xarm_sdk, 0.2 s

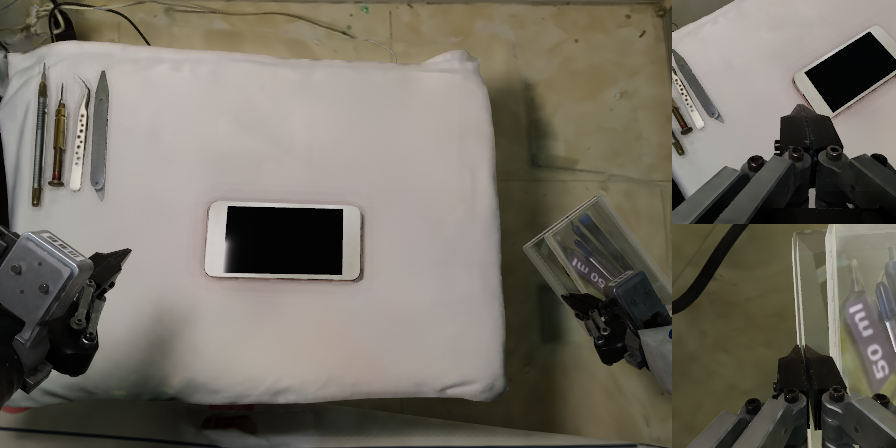R 352 -356 -118, 41 28 -87, 57 -82 0, 3. L 373 125 151, 53 -37 -76, -58 -82 0, 0. Camera 301 -2 701, 17 -8 -98, -2 -100 8
right.set_servo_cartesian([351.9, -355.8, -117.7, -179.8, -29.8, 34.4])
right.set_gripper_position(24)
left.set_servo_cartesian([372.6, 125.5, 150.5, -179.7, -40.1, -35.3])
left.set_gripper_position(0)

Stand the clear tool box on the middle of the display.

right.set_servo_cartesian([356.0, -352.5, -56.9, -180.4, -30.6, 35.2])
right.set_gripper_position(0)
left.set_servo_cartesian([372.6, 125.7, 150.4, -179.8, -40.1, -35.3])
